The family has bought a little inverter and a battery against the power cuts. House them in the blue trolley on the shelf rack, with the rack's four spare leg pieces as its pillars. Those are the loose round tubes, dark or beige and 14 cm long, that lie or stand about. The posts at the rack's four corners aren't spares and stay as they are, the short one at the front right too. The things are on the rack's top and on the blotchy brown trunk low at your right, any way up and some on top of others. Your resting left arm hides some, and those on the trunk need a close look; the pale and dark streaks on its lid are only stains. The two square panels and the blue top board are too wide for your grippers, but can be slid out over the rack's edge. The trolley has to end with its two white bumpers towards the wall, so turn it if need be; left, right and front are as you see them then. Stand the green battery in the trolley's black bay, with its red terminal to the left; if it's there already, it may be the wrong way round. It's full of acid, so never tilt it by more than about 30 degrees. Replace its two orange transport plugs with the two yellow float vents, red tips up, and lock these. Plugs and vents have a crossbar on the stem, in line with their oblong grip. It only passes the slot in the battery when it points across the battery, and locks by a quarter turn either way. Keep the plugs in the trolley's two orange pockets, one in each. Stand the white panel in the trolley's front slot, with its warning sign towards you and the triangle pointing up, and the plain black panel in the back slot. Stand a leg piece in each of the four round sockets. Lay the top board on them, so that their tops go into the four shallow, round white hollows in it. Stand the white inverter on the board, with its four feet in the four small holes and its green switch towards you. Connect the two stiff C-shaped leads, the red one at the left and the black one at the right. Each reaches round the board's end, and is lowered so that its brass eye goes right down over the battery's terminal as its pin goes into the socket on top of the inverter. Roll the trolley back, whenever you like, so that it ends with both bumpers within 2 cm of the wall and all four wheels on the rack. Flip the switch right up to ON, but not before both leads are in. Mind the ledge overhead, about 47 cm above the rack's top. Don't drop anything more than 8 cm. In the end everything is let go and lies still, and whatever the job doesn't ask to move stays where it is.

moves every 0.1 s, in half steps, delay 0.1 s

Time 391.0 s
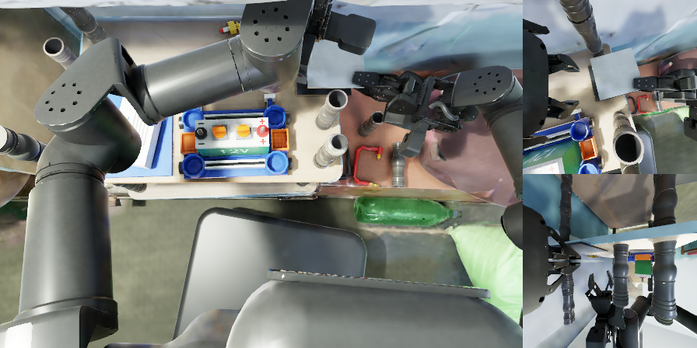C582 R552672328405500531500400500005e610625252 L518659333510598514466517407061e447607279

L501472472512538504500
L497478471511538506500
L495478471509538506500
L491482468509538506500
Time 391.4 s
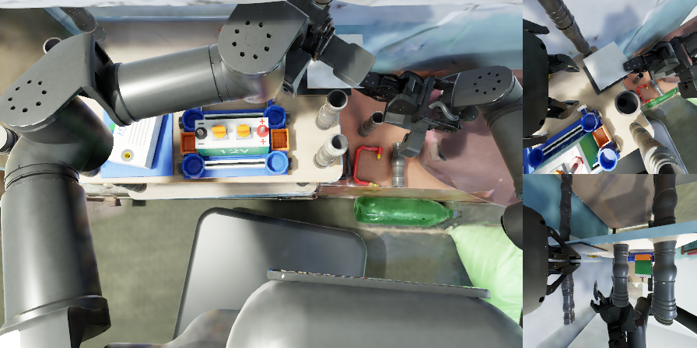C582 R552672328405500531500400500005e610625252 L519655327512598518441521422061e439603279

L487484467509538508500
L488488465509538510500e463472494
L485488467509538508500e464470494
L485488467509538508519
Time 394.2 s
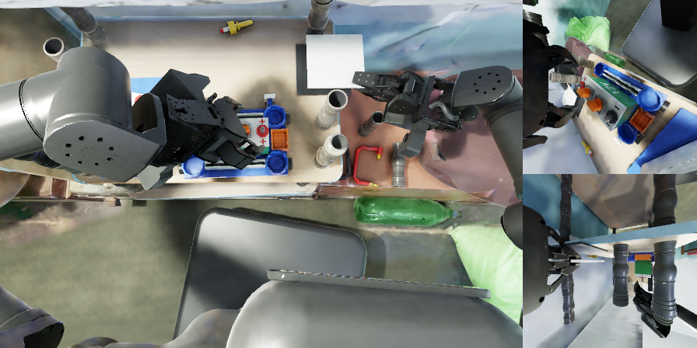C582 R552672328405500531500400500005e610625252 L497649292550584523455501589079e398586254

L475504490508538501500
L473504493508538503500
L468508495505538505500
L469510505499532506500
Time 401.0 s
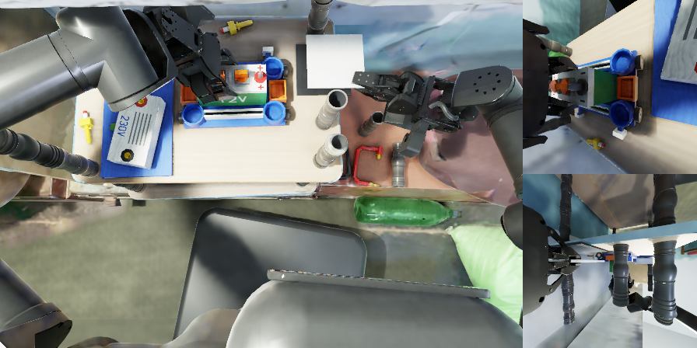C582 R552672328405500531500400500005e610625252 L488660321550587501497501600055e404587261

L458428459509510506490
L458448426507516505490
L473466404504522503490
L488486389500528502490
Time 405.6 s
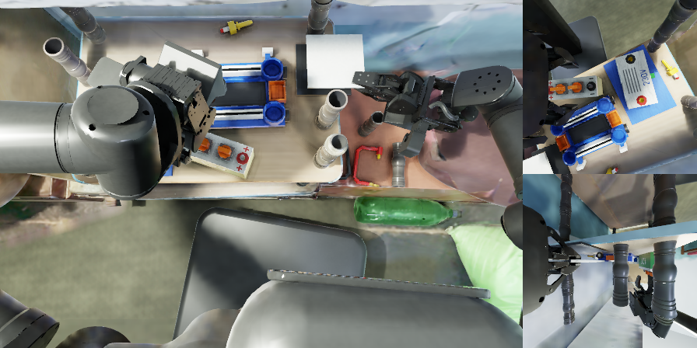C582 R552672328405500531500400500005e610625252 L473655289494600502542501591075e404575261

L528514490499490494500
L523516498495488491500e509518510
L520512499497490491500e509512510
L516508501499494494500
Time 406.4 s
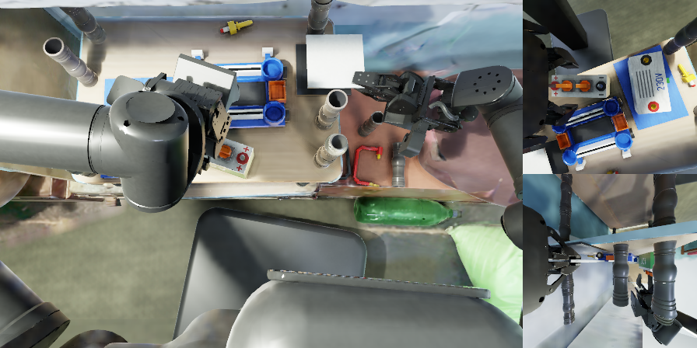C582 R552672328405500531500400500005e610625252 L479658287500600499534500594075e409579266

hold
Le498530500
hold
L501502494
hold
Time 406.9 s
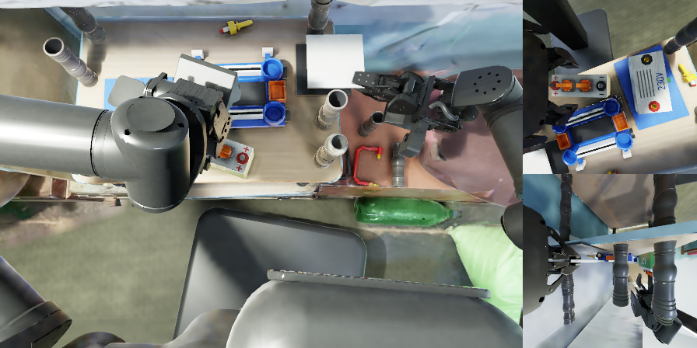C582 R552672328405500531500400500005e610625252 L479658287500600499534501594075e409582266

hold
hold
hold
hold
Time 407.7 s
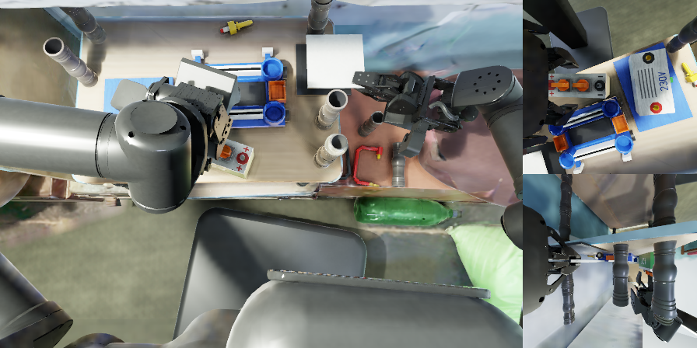C582 R552672328405500531500400500005e610625252 L479662287500600499534500594075e409584266

L502522502502500500500
L502522500
L502516500
L502514500
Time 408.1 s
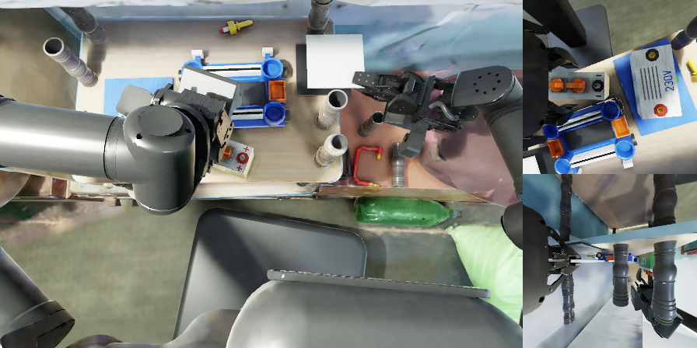C582 R552672328405500531500400500005e610625252 L479666287500600500534500594075e410586267

L502514502e505496505
L500516500e505494505
L500514502
L500510500
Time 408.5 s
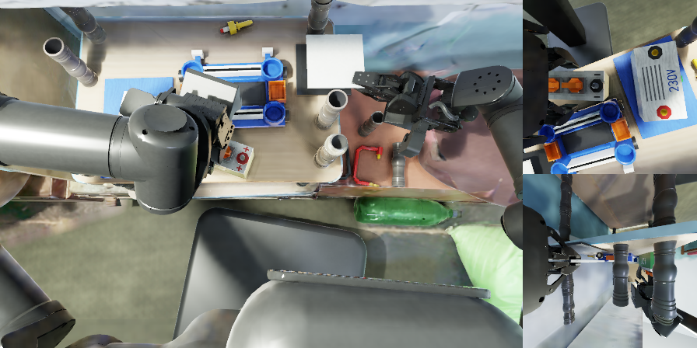C582 R552672328405500531500400500005e610625252 L479669287500600500534500594075e410586267

L502504500
hold
L502500500500500500461
L502500500500500500461
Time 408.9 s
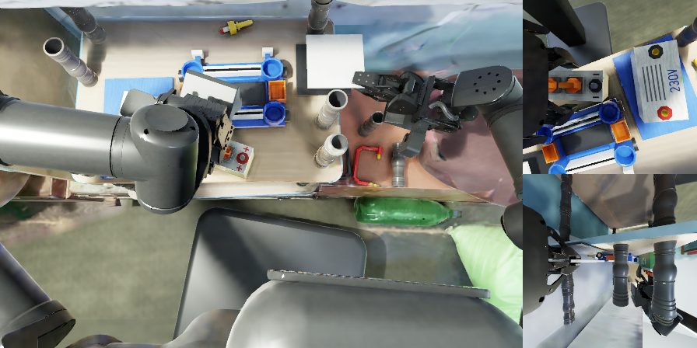C582 R552672328405500531500400500005e610625252 L479669287500600500533500594066e410587267

L502502500500500500470
L502500502500500500482
L502500502500500500481
L502500502500500500481
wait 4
L500476500
L498450498
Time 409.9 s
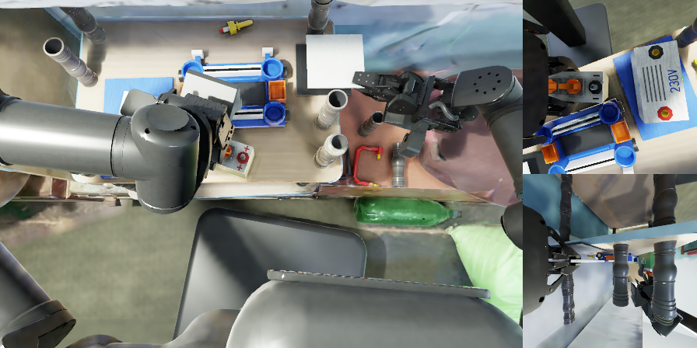C582 R552672328405500531500400500005e610625252 L479669286499600499533501594056e408586265

L476444476502488488490
L451454455504476478490
L443474444500468478490
L457480452501466480490
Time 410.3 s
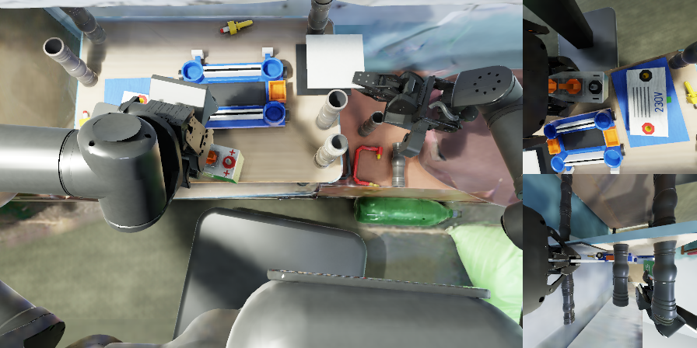C582 R552672328405500531500400500005e610625252 L471661278511599499519499598056e398586254

L467482468503464484490
L472482473502464488490e469498444
L482486487501470492490e481488466
L486488500501476496490
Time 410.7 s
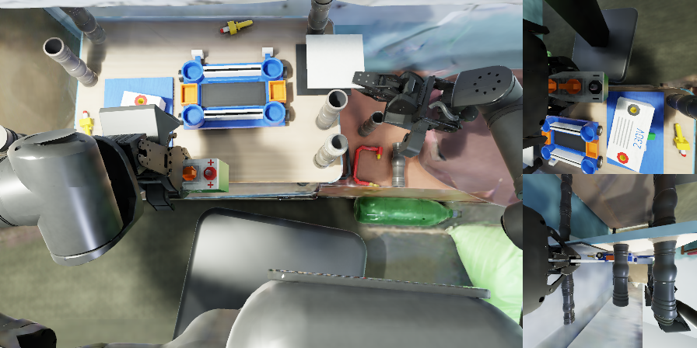C582 R552672328405500531500400500005e610625252 L465659271519598502494499600056e390588242

L491490507503480496490
L490492500501480496490
L488492496499472494490
L488492498499462494490
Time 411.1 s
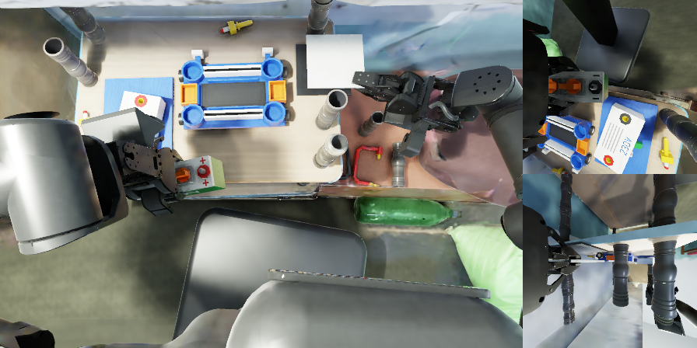C582 R552672328405500531500400500005e610625252 L463658270521598505478500598056e389588239

L489492502499460496490
L491492505499460496490
L493494503497460495490e493486483
L495496503494460497490
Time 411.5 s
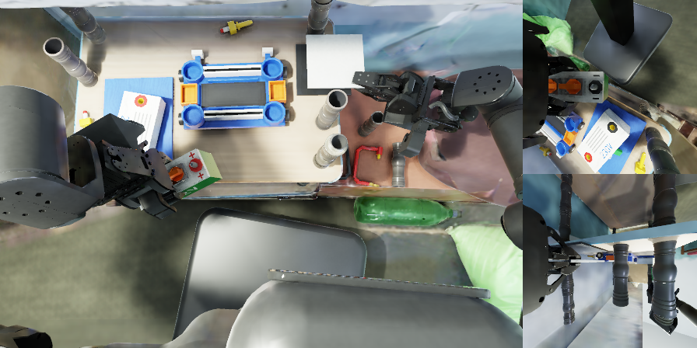C582 R552672328405500531500400500005e610625252 L461657270521597510452502588056e387587235

L497496508496460499490
L499498508496460497490
L501498506496460497490
L501498506494460497490
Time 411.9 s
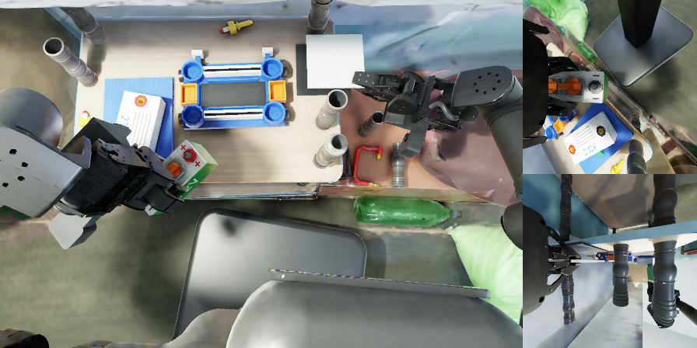C582 R552672328405500531500400500005e610625252 L461656271519597513429504570056e386586233

L503498507494460497490
L501498508496460499490
L503496507494460497490
L505496505494460497490
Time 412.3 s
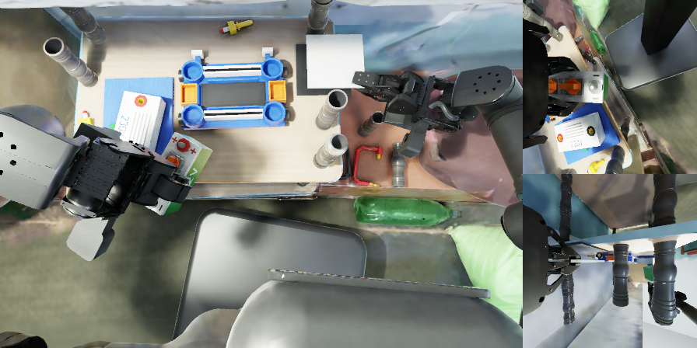C582 R552672328405500531500400500005e610625252 L461656273516598515412508547056e385587230

L505496507496460497490
L507496505496462497490
L507494505496462497490
L509494508497462495490
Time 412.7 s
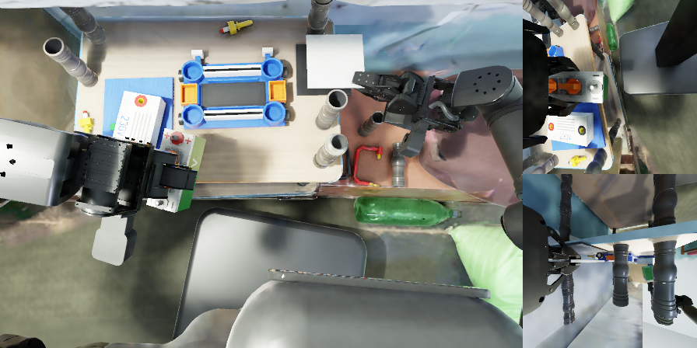C582 R552672328405500531500400500005e610625252 L462655275513598516402510519056e385587228

L509494508497462495490
L509492508497462495490
L511492508497462495490
L511490508497462495490
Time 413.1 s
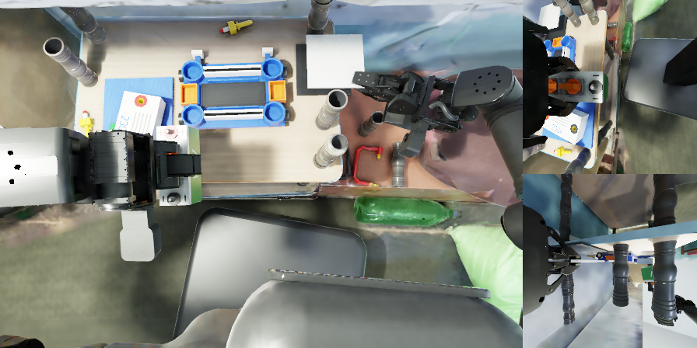C582 R552672328405500531500400500005e610625252 L464654277511598517401513491056e384588227

L513490508497462495490
L514488511499464496490
L516488511499464496490
L518488511499462494490
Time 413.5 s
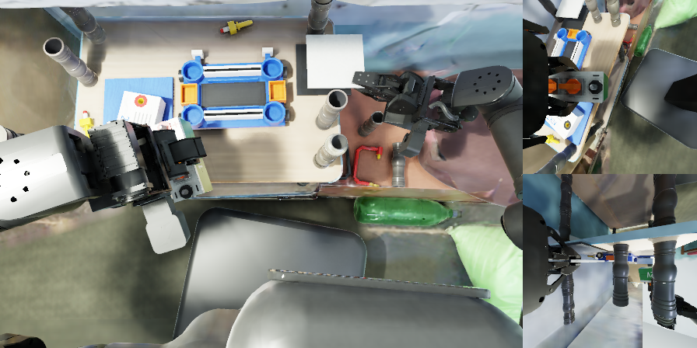C582 R552672328405500531500400500005e610625252 L466652279508598518408515463056e385589230

L520486512499462494490
L520484514499464494490
L521482518499464494490
L523482520499464494490
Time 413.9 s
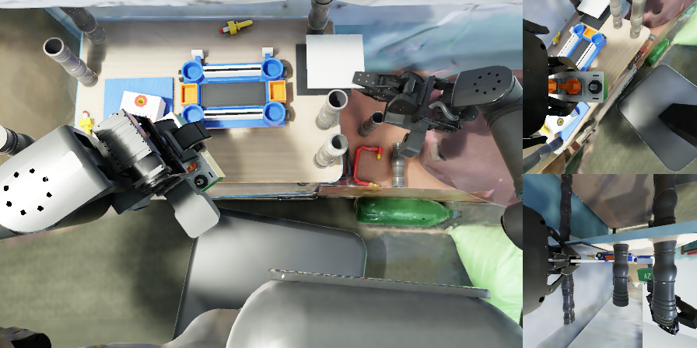C582 R552672328405500531500400500005e610625252 L469650282507598518423517438056e388590238

L524484524499464494490
L524486526499462496490
L524490528499468496490
L521494530501474496490
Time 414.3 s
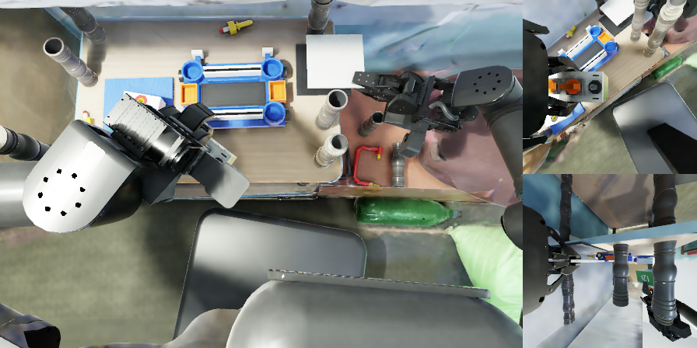C582 R552672328405500531500400500005e610625252 L474648286505598517443517420056e394592248

L514494527500480498490e526490539
L511494520500486498490e521486530
L506492515502492498490
L503494509
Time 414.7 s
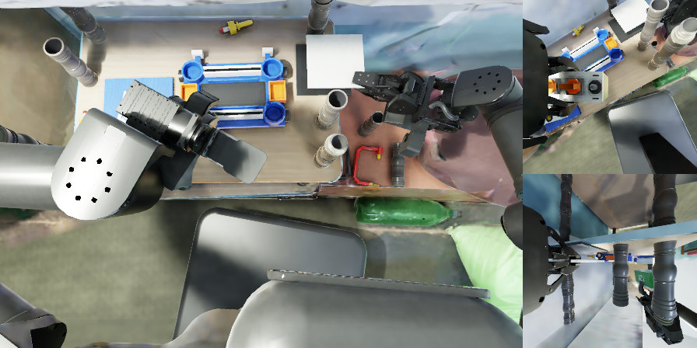C582 R552672328405500531500400500005e610625252 L475648290504599517452517414056e399592255

L501494504
L501494504
L501494504
L501494506
L501496504
L501498504
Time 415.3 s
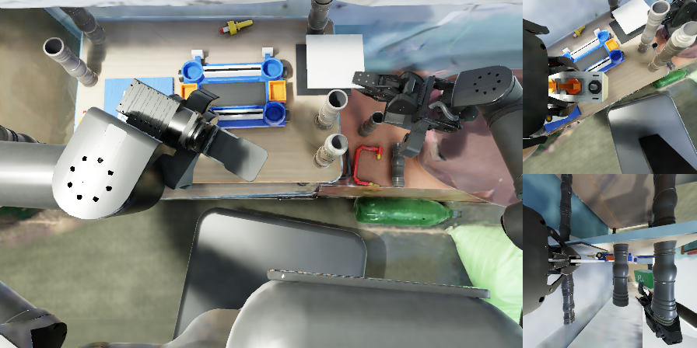C582 R552672328405500531500400500005e610625252 L476648290505598517452517414056e399592256

L500498502
hold
L506500513498492500490
L510502522496484499490
L514504527496482499490
L514504527496482499490
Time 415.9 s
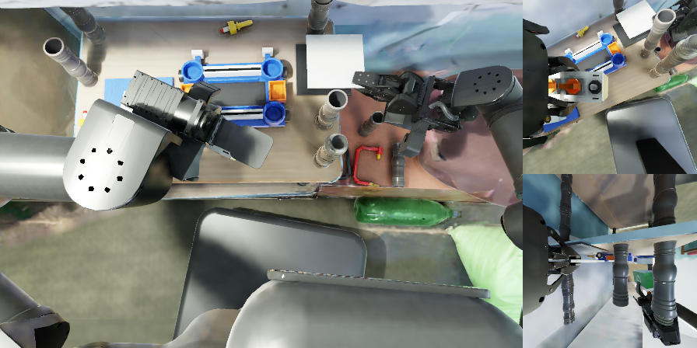C582 R552672328405500531500400500005e610625252 L477648294504599517460517410056e403593260

L521510546492474499490
L526516563488464500490
L529526582486460500490e572504557
L530532588484462499490
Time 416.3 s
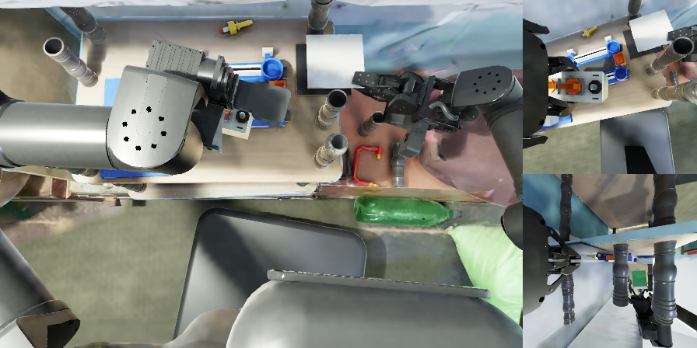C582 R552672328405500531500400500005e610625252 L482651305501600509481509402056e414594268

L523526583488470500490
L516524563490478500490
L511522542490484500490
L510518534492488501490
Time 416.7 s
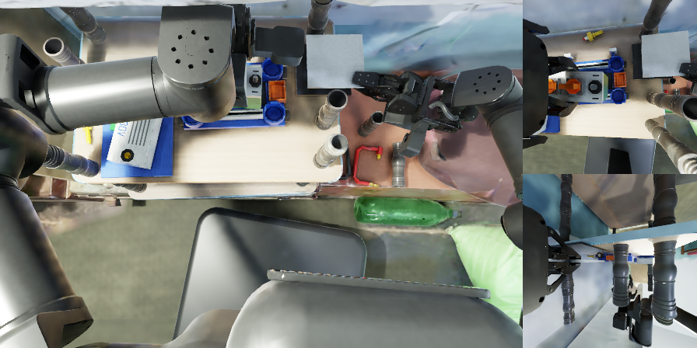C582 R552672328405500531500400500005e610625252 L486656319500600503498503400056e424596275

L510512524494492499490
L507510517496494499490
L505506507e511492506
L502504500e505490505
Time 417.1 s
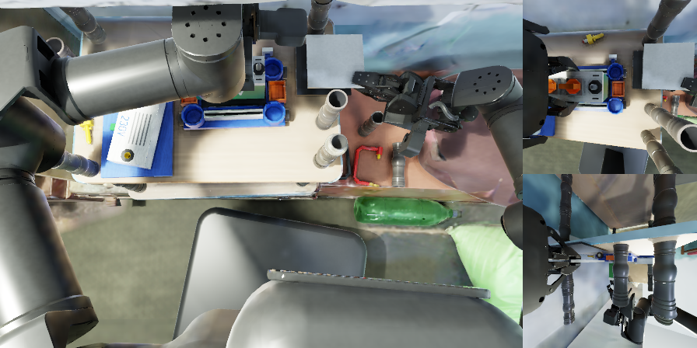C582 R552672328405500531500400500005e610625252 L487658323500600500503500400056e428596277

hold
hold
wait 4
L503502492500498500490
L507504485500496500490
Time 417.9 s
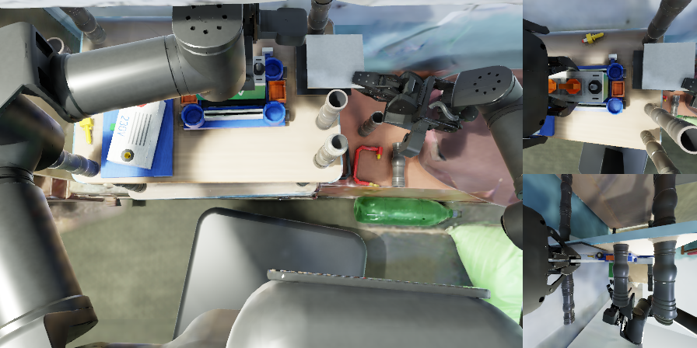C582 R552672328405500531500400500005e610625252 L487658323500600500503500400056e429596277

L506510487
L503512494
L500514500
L500514500
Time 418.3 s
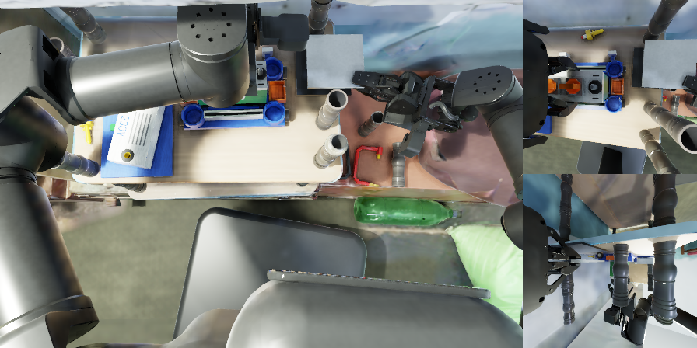C582 R552672328405500531500400500005e610625252 L488660321500600500504500400056e429597277

L500514500
L502512500
L502512502
L502514500
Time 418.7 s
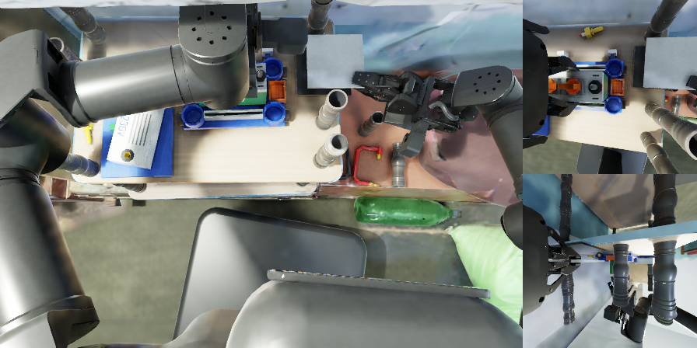C582 R552672328405500531500400500005e610625252 L488662321500600500504500400056e429598277

L500510500
L500504500
hold
hold
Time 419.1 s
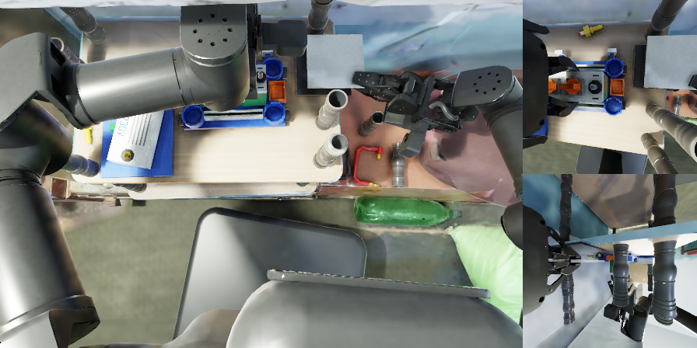C582 R552672328405500531500400500005e610625252 L488663321500600500504500400056e429599276

L500504500
L500506500
L500506500
hold
hold
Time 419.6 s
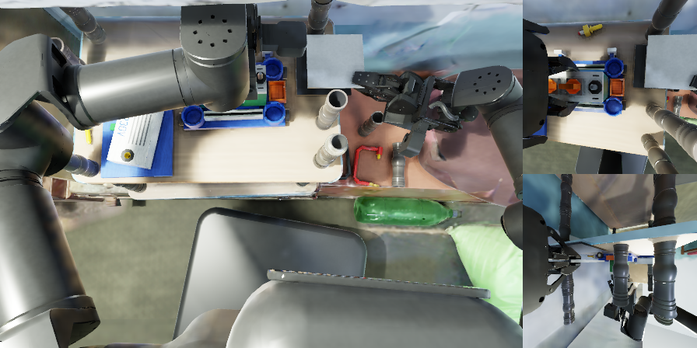C582 R552672328405500531500400500005e610625252 L488664321500600500504500400056e429600276

hold
L500500500500500500521
L500500500500500500521
L500502498500500500518
L501504496498500500506
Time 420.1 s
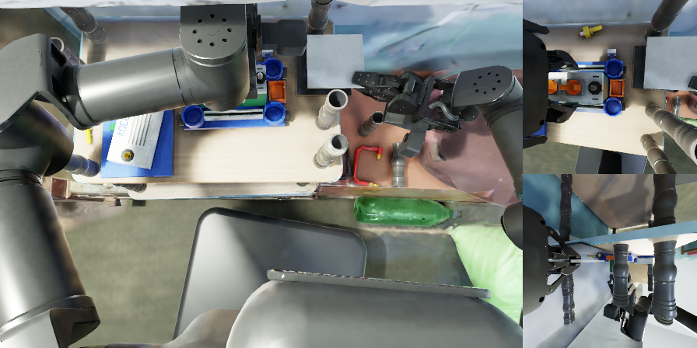C582 R552672328405500531500400500005e610625252 L488664322500600501504501400074e429600276

L499502496
L498502498
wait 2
L500478498
L500456500
L499442504
